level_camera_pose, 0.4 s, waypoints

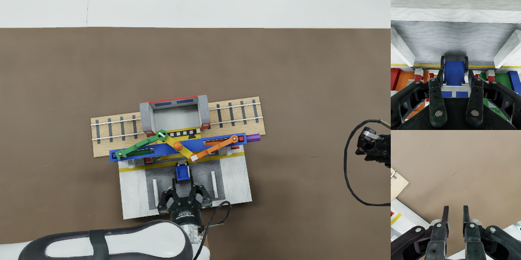R 399 614 41, 0 100 0, 81 0 -59, 20. L -25 767 -29, -10 72 68, -99 1 -15, 47. Camera 873, 1 99 15, 100 -1 0
R600654260500600500581500441020 L494692243490572568401501485047

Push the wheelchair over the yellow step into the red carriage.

R600654260500600500581500441019 L494690244490571569401501485047
